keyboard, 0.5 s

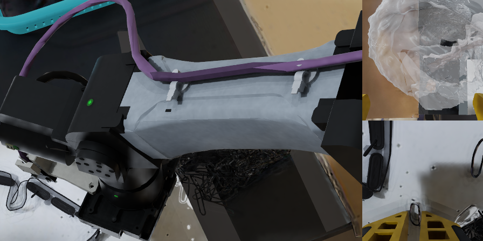R -43 869 272, 2 100 0, 38 0 92, 8. L -452 580 176, -19 87 46, 92 0 39, 93. Camera 889, 0 92 39, 100 0 0

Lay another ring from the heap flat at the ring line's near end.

R> a1 r1 q1 z10
